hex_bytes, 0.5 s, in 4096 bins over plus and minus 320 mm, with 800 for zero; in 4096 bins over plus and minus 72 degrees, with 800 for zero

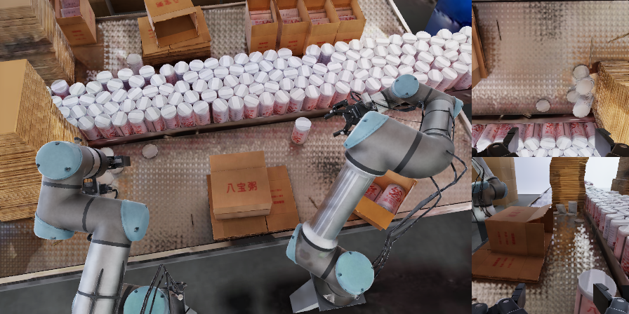R 363 1085 724, -87 43 -25, -28 0 96, 79. L -365 850 436, -7 90 42, -99 -1 -14, 87. Camera 1254, 0 88 48, 100 0 0

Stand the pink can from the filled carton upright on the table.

86356E70A91B50570417E800800800800800800008
